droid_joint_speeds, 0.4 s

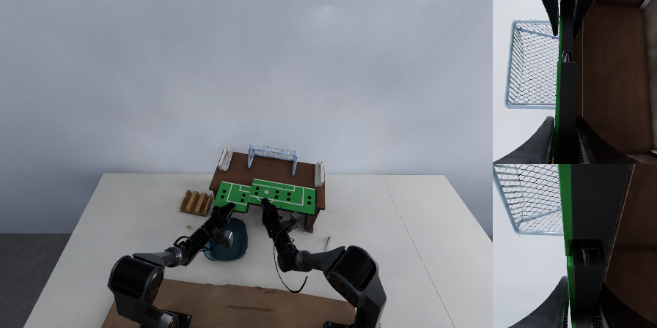R joints 47 107 -41 31 -66 76, 391 -13 222, 94 34 0, 0 0 -100, 14. L joints -6 92 -25 25 -65 79, 362 111 222, 81 -59 1, 1 0 -100, 14. Camera -93 33 987, 66 4 -75, 7 -100 1

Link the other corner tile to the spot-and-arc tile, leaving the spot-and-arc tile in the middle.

[0.00, 0.00, 0.00, 0.00, 0.00, 0.00, 1.00, 0.01, 0.08, -0.11, 0.02, 0.03, -0.02, 1.00]
